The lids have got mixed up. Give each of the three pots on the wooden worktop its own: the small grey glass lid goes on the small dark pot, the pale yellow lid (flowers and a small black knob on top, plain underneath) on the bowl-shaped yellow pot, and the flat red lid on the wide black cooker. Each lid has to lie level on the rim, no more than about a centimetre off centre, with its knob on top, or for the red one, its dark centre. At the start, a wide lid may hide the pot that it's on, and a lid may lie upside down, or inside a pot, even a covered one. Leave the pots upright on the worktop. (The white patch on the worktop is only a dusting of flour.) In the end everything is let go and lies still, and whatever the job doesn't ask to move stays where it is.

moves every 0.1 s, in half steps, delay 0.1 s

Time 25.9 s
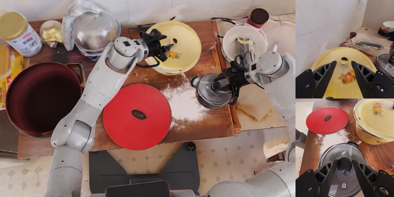C573 R572733336444583504506500600040e613663257 L523712377569552550559500419042e441692276

R500516500
R500512500
R500512500
R498508502500502502517
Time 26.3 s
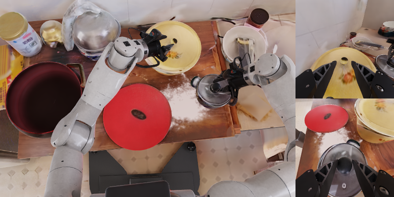C573 R572736336444583503506500600040e612664257 L523712377569552550559500419042e441692276

R498504500500502502517
R500502500500500500514
hold
hold
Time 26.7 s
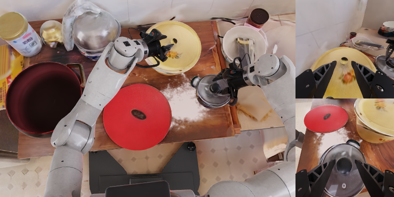C573 R572736336444583504507500600054e612664257 L523712377569552550559500419042e441692276

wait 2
R504490500
R510480499
R512472501
R514472502
